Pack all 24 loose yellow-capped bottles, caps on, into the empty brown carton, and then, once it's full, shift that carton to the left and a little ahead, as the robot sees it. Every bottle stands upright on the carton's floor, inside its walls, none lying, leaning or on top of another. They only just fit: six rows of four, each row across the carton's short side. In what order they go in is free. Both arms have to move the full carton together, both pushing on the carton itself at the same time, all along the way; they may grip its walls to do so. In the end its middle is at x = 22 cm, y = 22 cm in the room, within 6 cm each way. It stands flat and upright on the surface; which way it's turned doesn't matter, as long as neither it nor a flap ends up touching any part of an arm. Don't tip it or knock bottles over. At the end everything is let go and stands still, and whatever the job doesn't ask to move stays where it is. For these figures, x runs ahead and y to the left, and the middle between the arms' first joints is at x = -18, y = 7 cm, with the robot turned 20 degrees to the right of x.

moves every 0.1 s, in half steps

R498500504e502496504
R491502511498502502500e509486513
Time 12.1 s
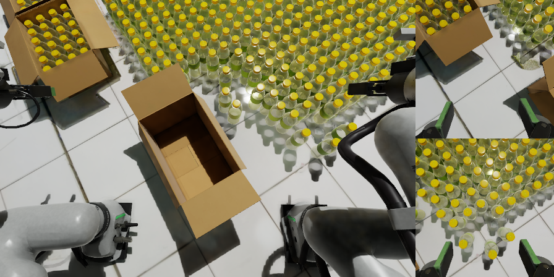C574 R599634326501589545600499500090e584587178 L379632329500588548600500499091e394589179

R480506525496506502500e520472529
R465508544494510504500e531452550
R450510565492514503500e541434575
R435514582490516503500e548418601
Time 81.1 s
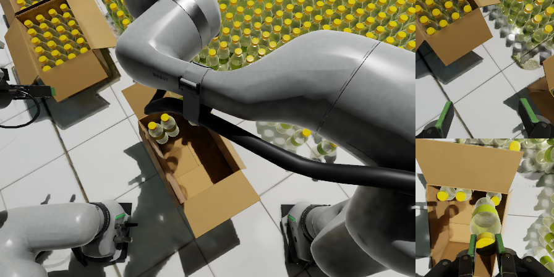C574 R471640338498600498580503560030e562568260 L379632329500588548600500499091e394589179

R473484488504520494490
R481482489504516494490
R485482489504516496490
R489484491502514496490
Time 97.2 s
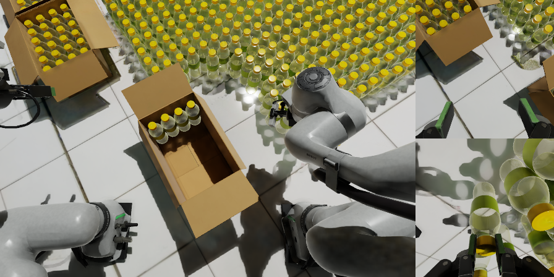C574 R580692314530595494523499597030e594563224 L379632329500588548600500499091e394589179

R500504500
R500504500
R500504500
R500486498
R500468498
R488436493
R479406489
R447372479
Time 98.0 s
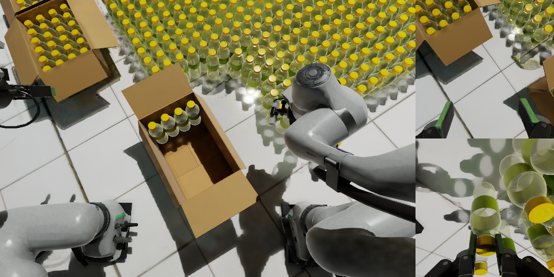C574 R580687314532595492524500597030e595563222 L379632329500588548600500499091e394589179

R420352469
R430380470
R418384461
R409386452
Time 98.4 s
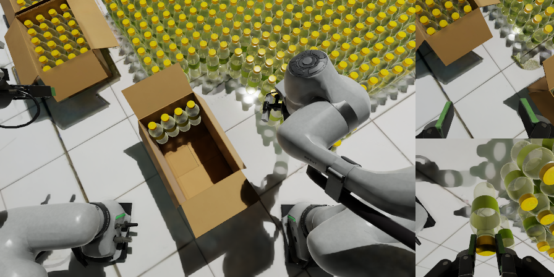C574 R570672311532595494523499597030e598566214 L379632329500588548600500499091e394589179

R391378443
R378370440
R409398452
R409400450
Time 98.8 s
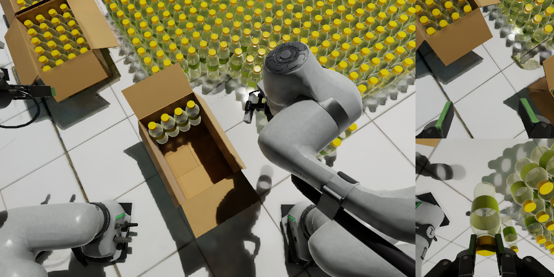C574 R556659306532595495523498597030e599567212 L379632329500588548600500499091e394589179

R407396446
R392384439
R378374436
R405402450496498502490
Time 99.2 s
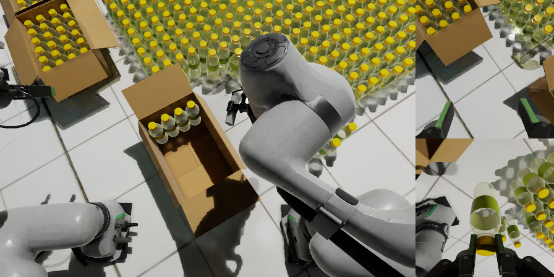C574 R542646300531595496523497597030e598567212 L379632329500588548600500499091e394589179

R417416457494498502490
R426426459492498501490
R421432453490498501490
R411434448492498501490
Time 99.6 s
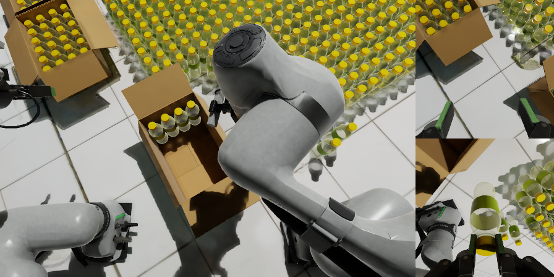C574 R532639296530595496523496597030e596565215 L379632329500588548600500499091e394589179

R403452444492498501490
R401470442492498499490
R427480451492498499490
R433488454490498499490
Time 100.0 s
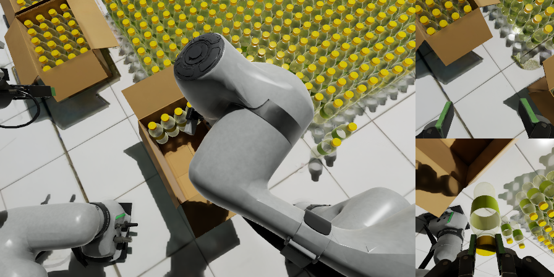C574 R521637292530595496523496597030e592564218 L379632329500588548600500499091e394589179

R439490458492498499490
R439488458492498501490
R450484463494498502490
R454486465494498504490
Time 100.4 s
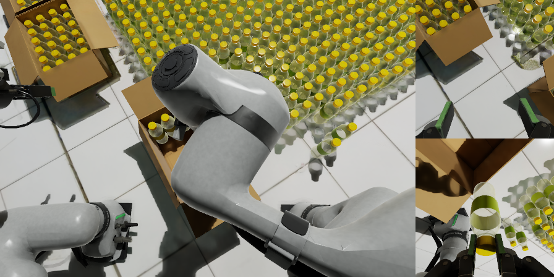C574 R515639289532595495523497597030e589563222 L379632329500588548600500499091e394589179

R458486467494498504490
R460486467494498504490
R464486472496498504490
R466486472496498504490
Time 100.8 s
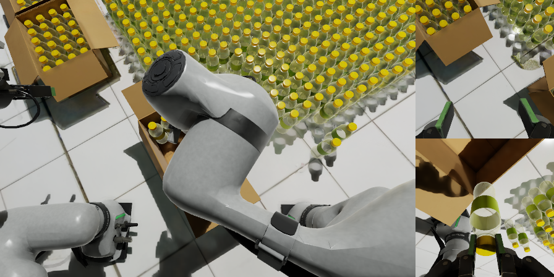C574 R512640288532595495524497597030e587563223 L379632329500588548600500499091e394589179

R468488474496498506490
R468490472496498506490
R468492472496498506490
R470490472496498504490
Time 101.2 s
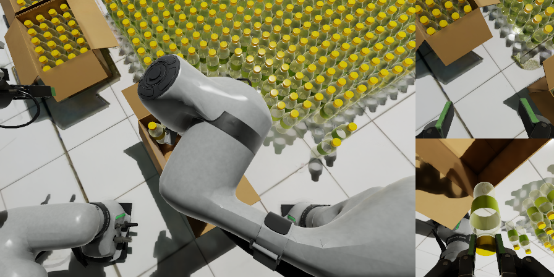C574 R510642287532595495524497597030e586562224 L379632329500588548600500499091e394589179

R476488474496498504490
R480484475496496504490
R481480477496496506490
R481480477496496506490
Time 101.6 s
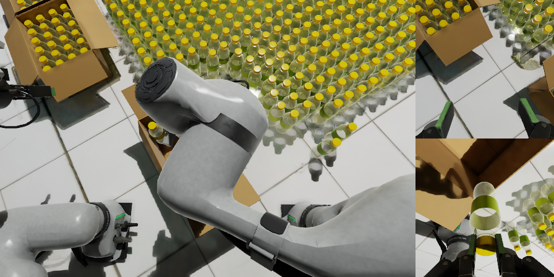C574 R509642287532595494524498597030e586562225 L379632329500588548600500499091e394589179

R481480477496496506490
R485482481496498504490
R493484486
R503490492
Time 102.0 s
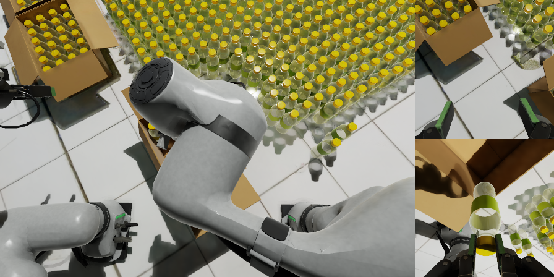C574 R506641284529595494523499597030e586562225 L379632329500588548600500499091e394589179

R508494495
R508496497
R506498498
R504498500
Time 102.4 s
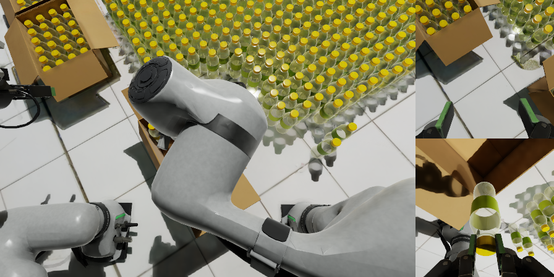C574 R507640284530595493523500597030e586562225 L379632329500588548600500499091e394589179

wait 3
R504514502
R506526502
R506548502
R506568502
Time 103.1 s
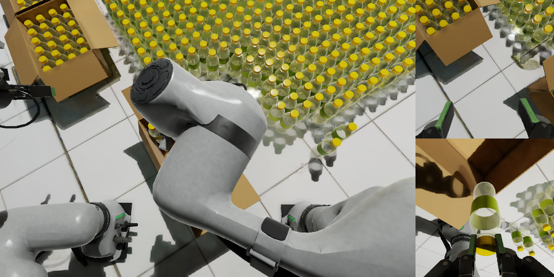C574 R508642283531595492523500597030e586562225 L379632329500588548600500499091e394589179

R506590502
R506604500
R506612498
R506614496
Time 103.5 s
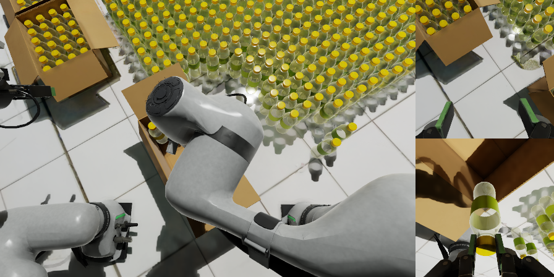C574 R509655283531595492523501597030e585562225 L379632329500588548600500499091e394589179

R504612496
R502612496
R500612498
R498610498
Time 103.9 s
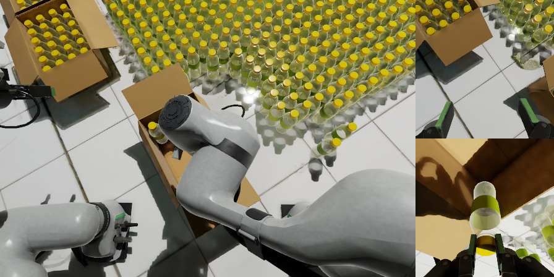C574 R509669283530595492522501597030e583562227 L379632329500588548600500499091e394589179

R498584498
R500576498
R500568500
R502562500
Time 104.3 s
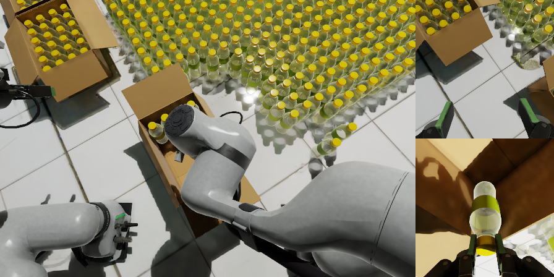C574 R509679283530595491523502597030e580562231 L379632329500588548600500499091e394589179

R504560500
R504554502
R506550502506500498490
R506542502506498498490
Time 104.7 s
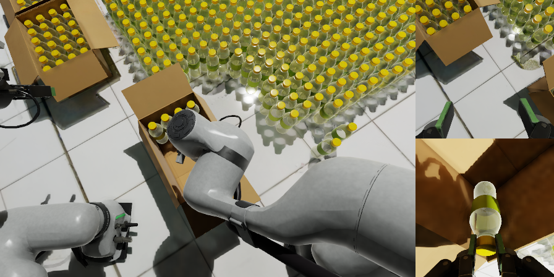C574 R509684283529595490523503597030e578562233 L379632329500588548600500499091e394589179

R506538502506498498490
R506536502506500498490
R506536504506500498490
R508534504506500498490
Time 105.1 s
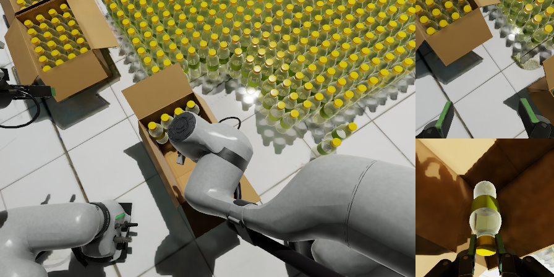C574 R508687283529595490523503597030e577562235 L379632329500588548600500499091e394589179

R508534504506500498490
R508528504506500498490
R508524504506500498490
R508518504506498498490
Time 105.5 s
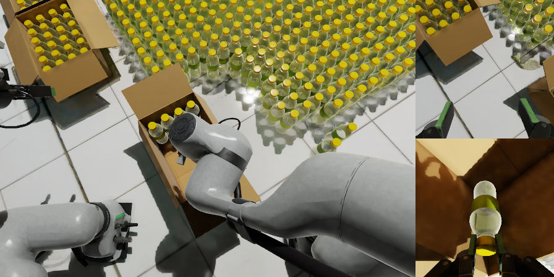C574 R509689283530595490523503597030e576562236 L379632329500588548600500499091e394589179

R508516503506498498490
R506516502506498498490
R508516503506498498490
R506514502506500498490
